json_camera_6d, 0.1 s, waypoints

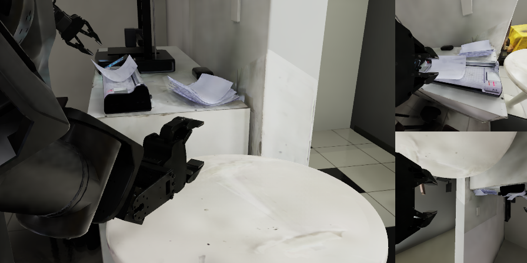R -2 20 666, 51 -30 80, 0 -94 -35, 70. L -342 -280 1258, 61 52 60, -67 74 3, 36. Camera 462, 0 -94 -35
{"right": {"position": [-0.002, 0.020, 0.666], "rotation": [-0.860, -0.180, 0.478, 0.000, -0.935, -0.354], "gripper": 0.070}, "left": {"position": [-0.342, -0.280, 1.258], "rotation": [0.426, 0.425, -0.799, -0.672, 0.740, 0.035], "gripper": 0.036}}

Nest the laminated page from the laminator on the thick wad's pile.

{"right": {"position": [-0.003, 0.019, 0.666], "rotation": [-0.859, -0.180, 0.480, -0.004, -0.933, -0.359], "gripper": 0.071}, "left": {"position": [-0.359, -0.274, 1.266], "rotation": [0.418, 0.433, -0.798, -0.681, 0.732, 0.040], "gripper": 0.037}}
